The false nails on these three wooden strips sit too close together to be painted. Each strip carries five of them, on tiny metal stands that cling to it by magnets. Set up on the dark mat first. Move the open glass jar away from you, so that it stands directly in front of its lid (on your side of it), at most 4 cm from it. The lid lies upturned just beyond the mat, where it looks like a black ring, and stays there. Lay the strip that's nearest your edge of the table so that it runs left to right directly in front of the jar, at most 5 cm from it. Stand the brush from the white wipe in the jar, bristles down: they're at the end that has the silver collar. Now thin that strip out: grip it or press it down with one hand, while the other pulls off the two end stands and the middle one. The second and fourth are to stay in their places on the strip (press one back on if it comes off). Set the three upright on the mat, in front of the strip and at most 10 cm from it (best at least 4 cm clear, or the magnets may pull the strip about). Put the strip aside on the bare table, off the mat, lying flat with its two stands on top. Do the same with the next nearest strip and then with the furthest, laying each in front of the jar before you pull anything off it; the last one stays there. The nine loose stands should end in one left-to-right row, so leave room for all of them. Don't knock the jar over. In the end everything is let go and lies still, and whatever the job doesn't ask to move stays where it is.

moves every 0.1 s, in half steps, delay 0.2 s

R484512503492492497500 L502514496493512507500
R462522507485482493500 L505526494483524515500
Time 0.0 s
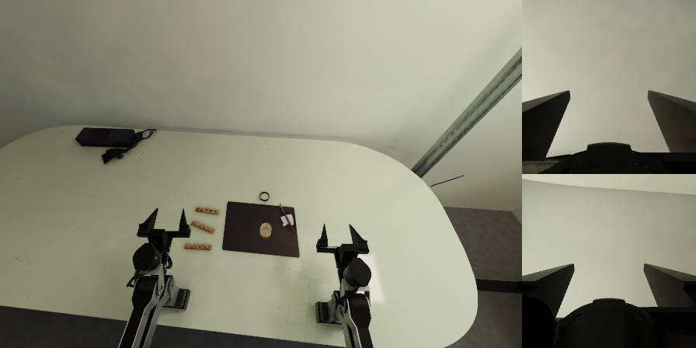C551 R573674338505504600400504505088 L424669352497498600400493497088

R443538511477470490500 L491540489476526522491
R431544512471464488500 L489540487474530524491
R427548514469464487500 L483550487470530525489
R425546514469462485500 L485554489466532523494
R425548514469462485500 L489556489463534519491
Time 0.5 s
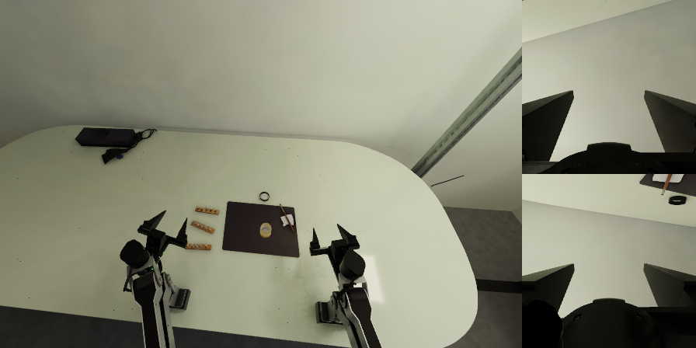C551 R562683340486525596402511482088 L428678348527518594409474531078

R427548514469462487500 L495554488463536517494
R425546512469462487494 L499552488461538515491
R425546514467464487494 L501550488461540517494
R423546514469462487495 L501550488461540519491
R425546514469462487500 L505550486464542521494
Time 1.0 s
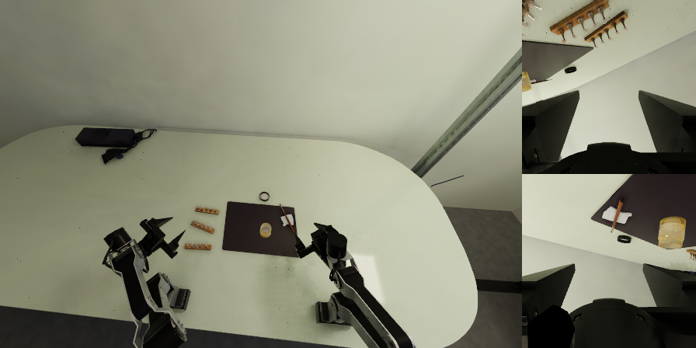C551 R545695343464553577414514450083 L427691344547550573433467566064

R425546514469462487500 L507550485466542523491
R425546514467462487500 L507550485468544523493
R429544514469466487500 L507550485468546525491
R433540514473468488500 L507550485466546525494
R445530511479474492500 L507548485468544525491
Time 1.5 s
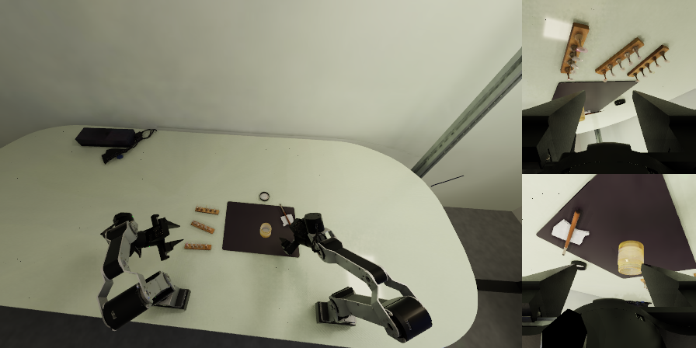C551 R529706347453575546435506424082 L426703339552577536467479592051

R455524510483478493500 L507548485470544525494
R472510504490488497500 L507540485476536520494
R484502503496494500500 L507532489479530516500
R492496499 L505516494489518507500
R494498498 L504506498496508502500
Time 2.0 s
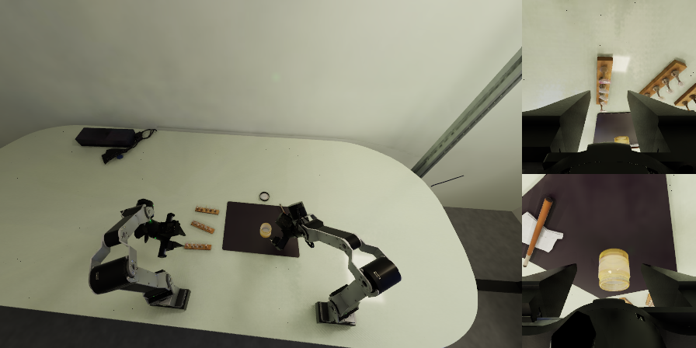C551 R522711349452582530446499416082 L426713336542591502500498600040

R494498498
R494498497
R496498498
hold
hold
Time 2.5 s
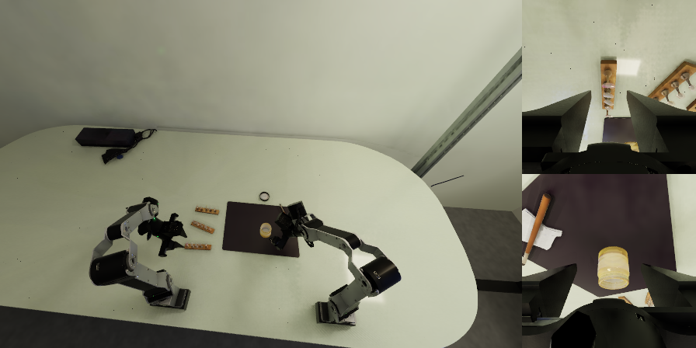C551 R521711349451582530447499415082 L427713336541591499503500600040

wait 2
R494504502 L500506500500500496500
R490506505 L502512500499500492500
R490508505 L502512500499500492500
R491508509 L500514500499498490500
R491508509 L500516500499498488500
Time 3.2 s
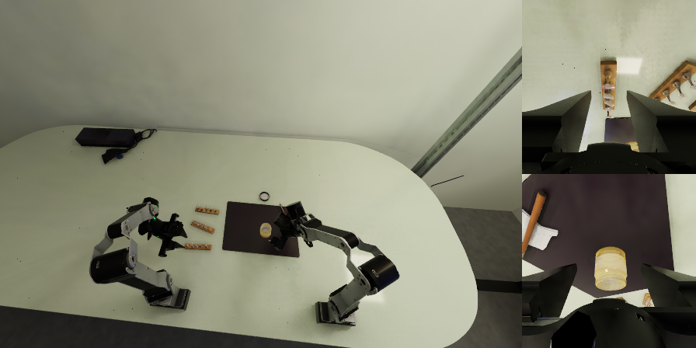C551 R520712349451582528448498415082 L427715336543590498505500600040

R491506509 L500514498497498490500
R491508509 L502514498498498494500
R491508511 L502516500
R493508511 L502514500
R493508511 L502514500
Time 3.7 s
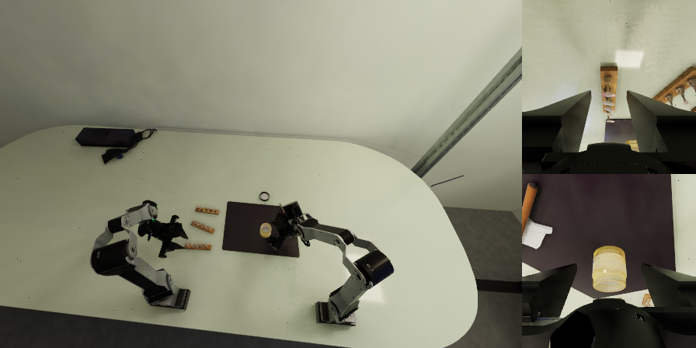C551 R517713350450582528449498414082 L427718336547588498505500600040

R491508511 L502514500
R491508509 L502514500
R491506511 L502514500
R491508511 L502514500
R491506511 L502512500
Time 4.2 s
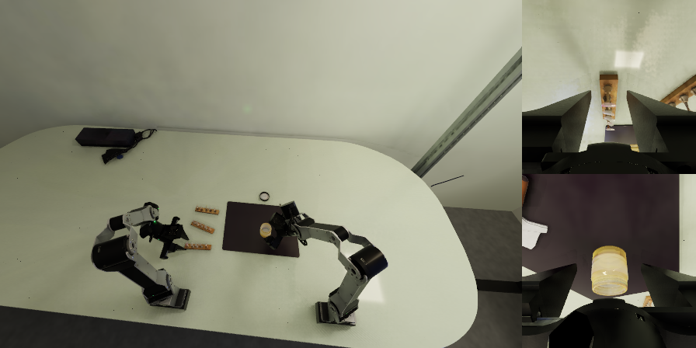C551 R515715351450582528449498414082 L427721336547588498505500600040

R491508509 L502510500
R491508511 L502510500
R493508511 L502508500
R493508511 L502508500
R491508511 L500510500
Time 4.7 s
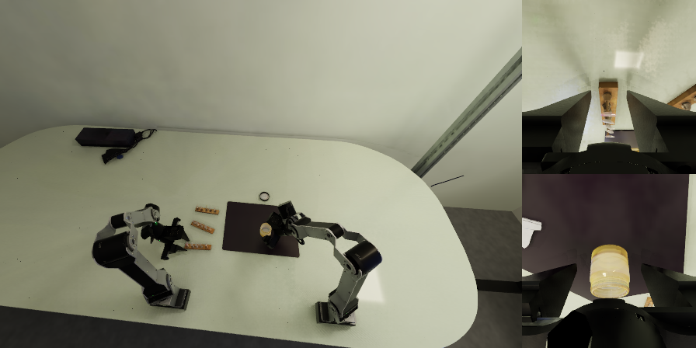C551 R513717353450582528449498414082 L427724336547588497505500600040

R491506511 L502508500
R495504506 L502510500
R498500506 L500514500
R500500500500500500500 L500500500
L500500500
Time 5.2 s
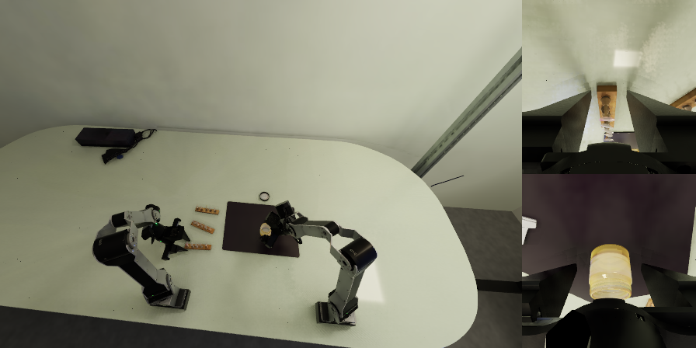C551 R511718354450582528449498414082 L427725336549587498504500600040

hold
hold
R500500506502504500475 L498500498
R501500510502506500475 L498498498
R501500508502504500460 L498498500500500500460
R500500504502502500460 L498500500500500500461
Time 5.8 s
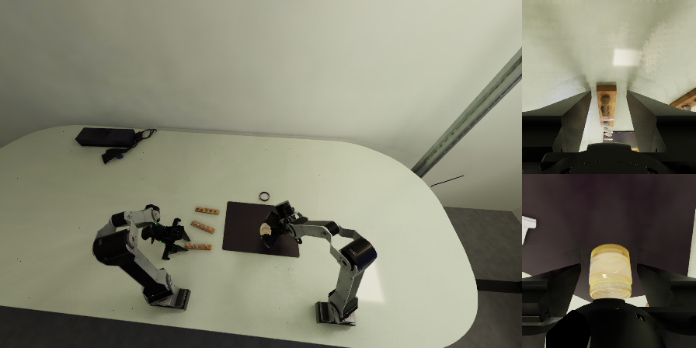C551 R512718354451582529448498415059 L427725336549587498504500600040

R500500504500502500460 L500500500500500500475
R500500504500502500460 L500500500500500500480
R500500502500502502460 L500500500500500500480
L500500500500500500480
R500486502 L500474500
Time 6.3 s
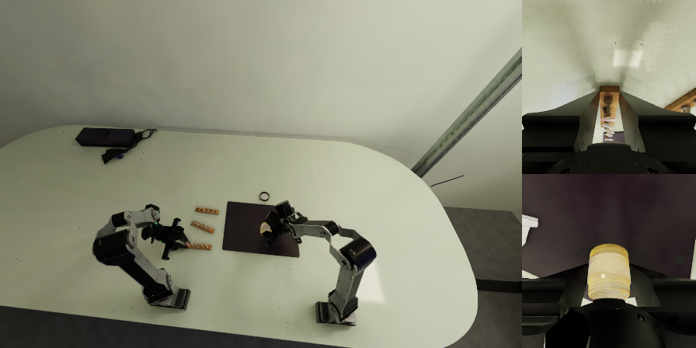C551 R511718354451582529447499415048 L427725336549587498504500600021

R500474500 L500450500
R500466500 L500440504
R498462504 L499444508
R500476504 L498466506
R500488502 L498484506
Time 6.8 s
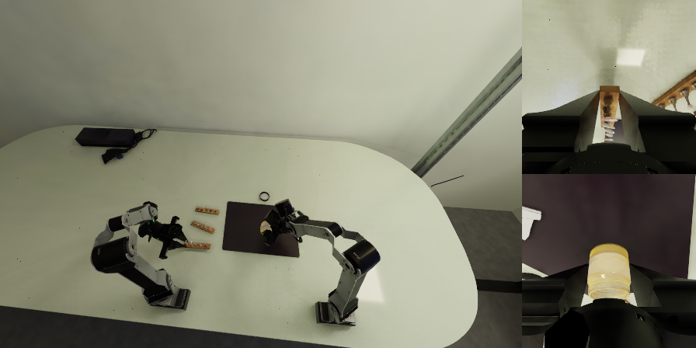C551 R511714354451582529447499415048 L427716335549587496504502600021

L500496504
hold
hold
hold
R498498526500512500490
R496498552500526500490
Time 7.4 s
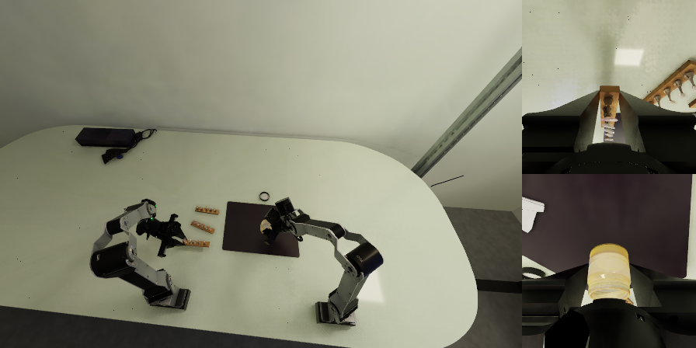C551 R511713355450582530447499415048 L427714336549587497504501600021

R493500587502538498490
R490500603502546498490
R489500605502546500490
R490500599502544500490
R492514573500530500490
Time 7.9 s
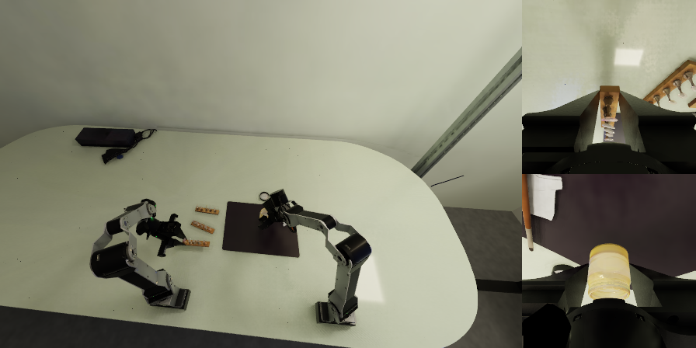C551 R510712373463582545422499438048 L427714336549587498504501600021

R494524549500518500490
R498534522500510500490
R499536510
R500522504500500500521 L525500510
R502512500500500498521 L548500520
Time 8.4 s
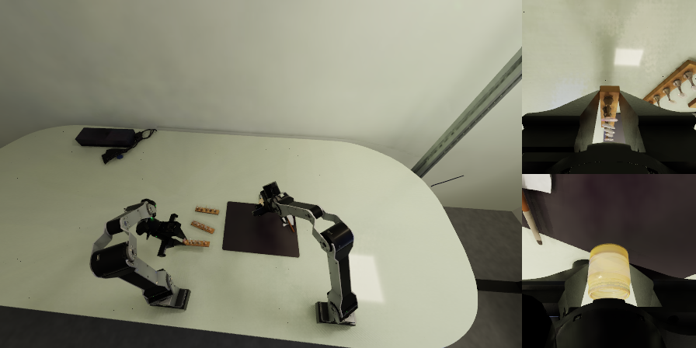C551 R509716383471581550413499451048 L427714336549587498504501600021

R502506500500500498518 L585500535
R502504500 L608500545504506498490
R513490483 L623498550504512498490
R521476466 L625500552502510500490
R546470444498502500494 L629502552502510500490
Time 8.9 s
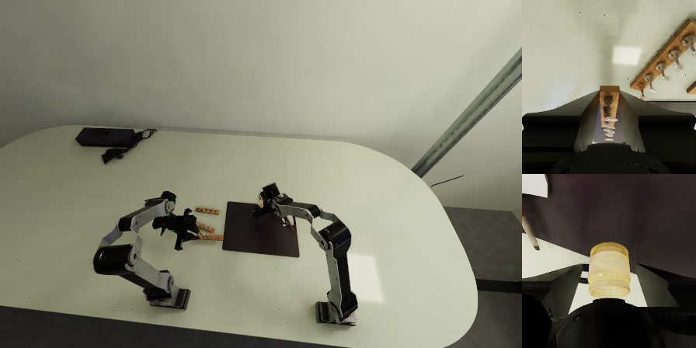C551 R509717383471582550413499451068 L446714344548588498503501600021

R565474434496506498494 L629502552502510498490
R592492426492510497481 L627504552502508498490
R610504425490514495484 L625504554502506500490
R612510427490516495479 L627506554502506502490
R600510428490514495487 L627508556502506500490
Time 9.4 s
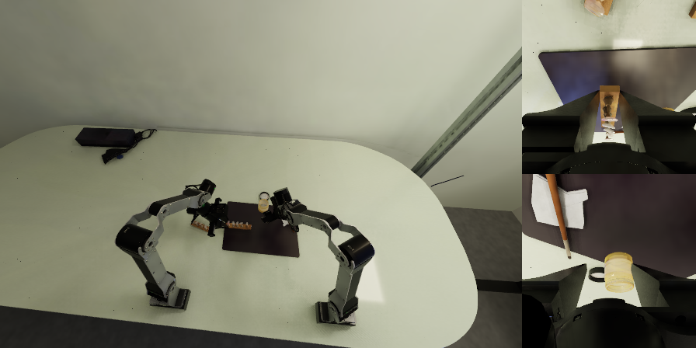C551 R525711370475583550410499457048 L475713357549587496506501600021

R576508444492510497487 L596534542502506500490
R555508457494506497493 L560558527
R526506476 L523562508
R511506487 L504552500
R502504494 L500528498498500502514
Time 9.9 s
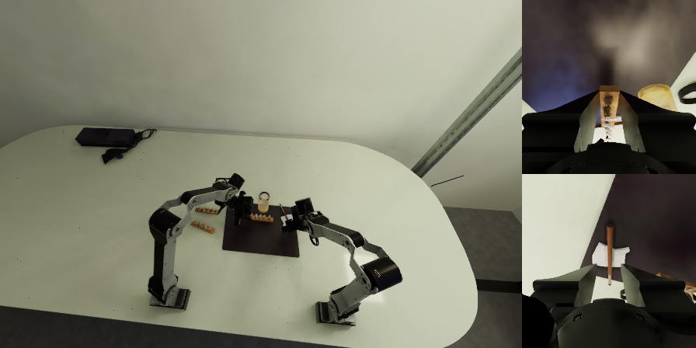C551 R541711359482586548406499465030 L494720365549587496509499600021

R502504496 L500512500500500500512
R502504496 L500506500500500500510
R502504496 L502504500
R502504496
R502504496
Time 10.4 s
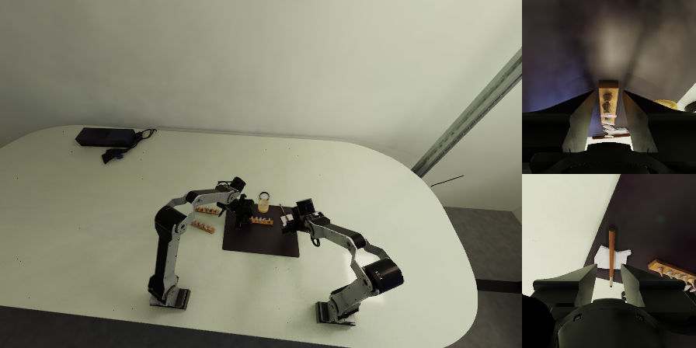C551 R541712359482586548406499465030 L494723365549587496509500600031

hold
hold
L480496502
L460488503
L450486504
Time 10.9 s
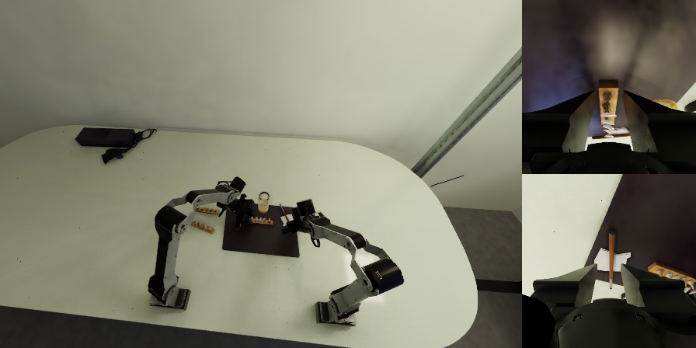C551 R542712358482586547406499465030 L494723365549587495510500600031

L452480508
L472486504
L488492501
L498498498
hold
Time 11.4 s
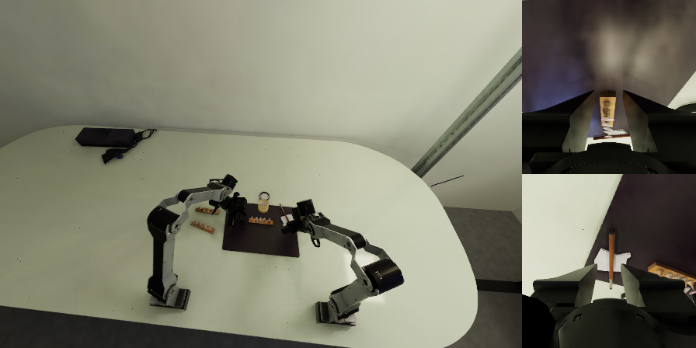C551 R542712358482586547406499465030 L487721366548587496509499600031

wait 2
R500522502
R500546500
R502554498
R502548494
R500524498498500500471
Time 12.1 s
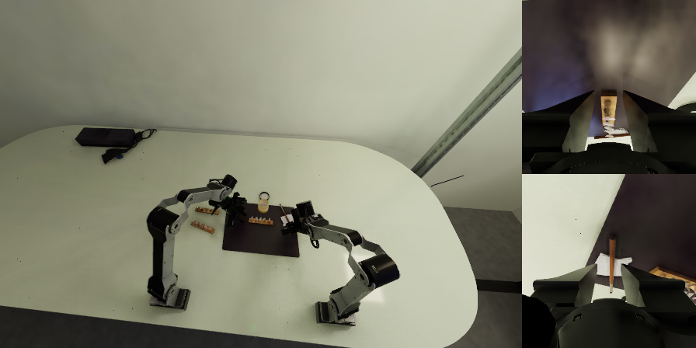C551 R542718358482586547406499465030 L486721366549587496510500600031

R500510500498500500471
R498500502500500500484
R498500502500500500495
R498500502502500500495
R498500502502500500495
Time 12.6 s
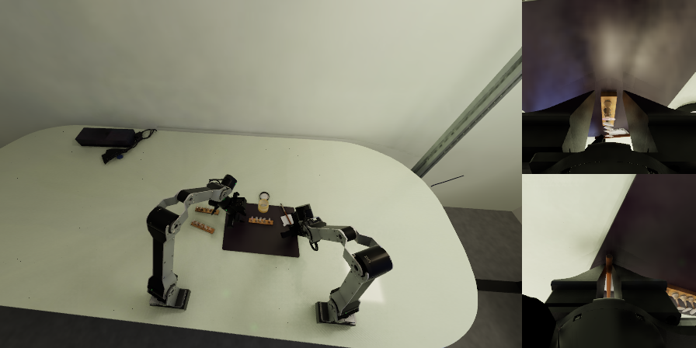C551 R542721358482587546406499465006 L486721366549587496509500600031

R498484502
R500470500
R500462502
R499460508
R498474506
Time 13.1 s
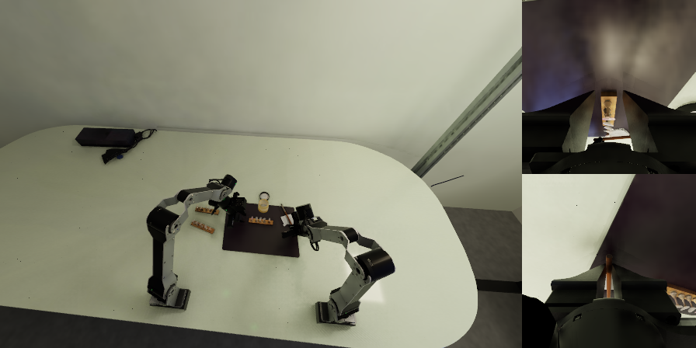C551 R542718357482587546406499465006 L486721366549587496509500600031

R498486504
R498494502
R498496502
R498496502
R500496502
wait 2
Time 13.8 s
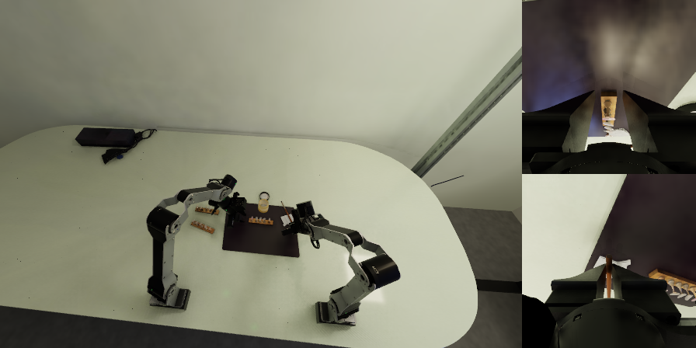C551 R542715358481586547406499465006 L486721366549587496509500600031

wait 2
R508490503497486492495
R517480509497474482495
R524464522498466474495
R527456530498460470495
R523450536497458468495
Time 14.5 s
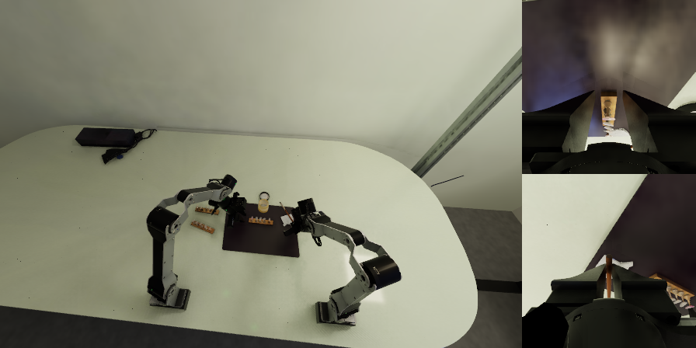C551 R544712359484590541415508449006 L486721366549587496509500600031

R519450541499460468495
R511452539497458468495
R507454542497458466495
R502454546497458466495
R496454546497456466495
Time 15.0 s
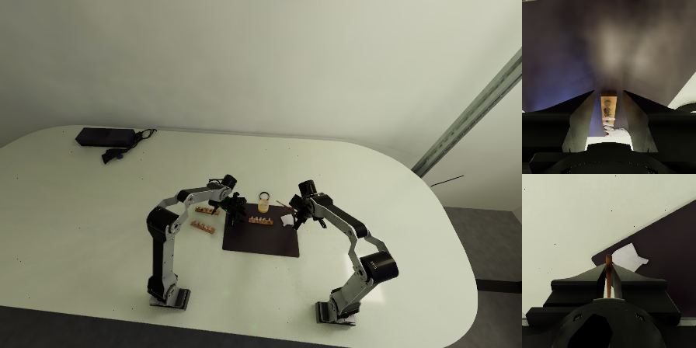C551 R549700367496594535446527420006 L486721366549587496509500600031

R488456547497456468495
R484456547497456468495
R478458548495456466495
R472460548495456466495
R462460549497454466495
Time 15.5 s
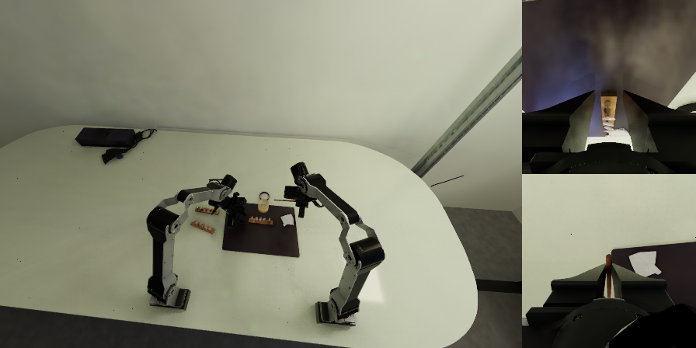C551 R547689378511594532490533406006 L486721366549587496509500600031

R458462548497454466495
R449464544497456468495
R445466543497456468495
R441470539497454466495
R435472535497454466495
